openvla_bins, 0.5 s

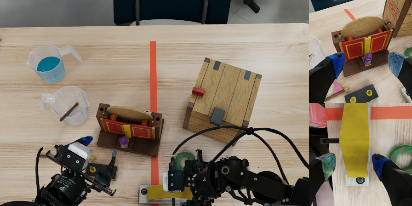R 70 219 800, -42 40 82, -1 -90 44, 49. L -116 96 731, 45 -59 67, 87 45 -19, 59. Camera 865, 0 -43 -90

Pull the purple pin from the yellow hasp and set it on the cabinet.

135 122 113 128 128 128 139 138 140 168 112 117 116 99
